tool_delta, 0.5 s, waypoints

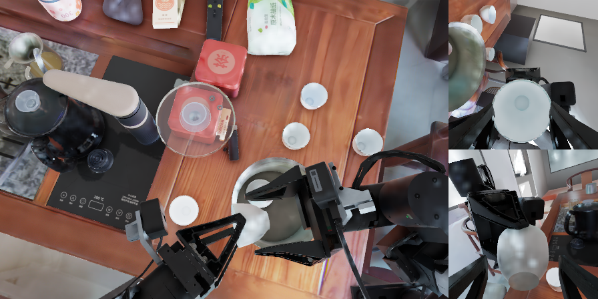R 50 404 1, -99 0 -14, -14 27 95, 71. L 15 401 -9, 74 19 65, 1 -96 27, 55. Camera 630, 1 97 24, 100 -1 0

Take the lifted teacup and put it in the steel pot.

R500502504499501500501 L500500500500500500494
